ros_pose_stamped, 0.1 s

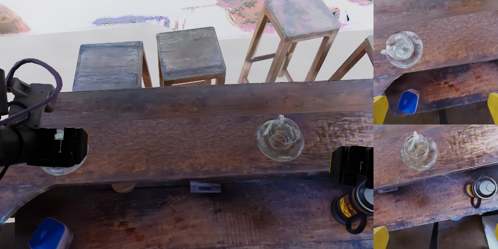R 278 -290 457, 48 -1 -88, -2 -100 0, 94. L 272 281 455, 48 -1 -88, 2 -100 2, 94. Camera 54 11 956, 48 5 -87, 10 -100 0
right_pose: {position: {x: 0.2784, y: -0.2899, z: 0.4566}, orientation: {x: 0.969, y: -0.009, z: 0.245, w: 0.002}}
right_gripper: {position: 0.0944}
left_pose: {position: {x: 0.2720, y: 0.2815, z: 0.4549}, orientation: {x: 0.969, y: 0.010, z: 0.245, w: 0.009}}
left_gripper: {position: 0.0944}

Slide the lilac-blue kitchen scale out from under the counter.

right_pose: {position: {x: 0.2800, y: -0.2852, z: 0.4482}, orientation: {x: 0.967, y: 0.013, z: 0.255, w: 0.001}}
right_gripper: {position: 0.0853}
left_pose: {position: {x: 0.2726, y: 0.2744, z: 0.4454}, orientation: {x: 0.967, y: -0.010, z: 0.255, w: 0.007}}
left_gripper: {position: 0.0768}
